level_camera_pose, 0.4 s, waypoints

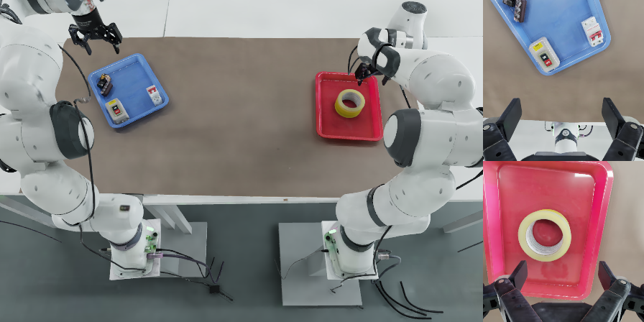R 479 988 769, -1 100 0, 100 1 1, 89. L -471 820 775, 0 99 -11, 100 0 5, 89. Camera 1151, -1 91 41, 100 1 0
R620747442499600500600501501089 L382705444500599489600500505089

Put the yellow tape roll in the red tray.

R620747442500600500600500502088
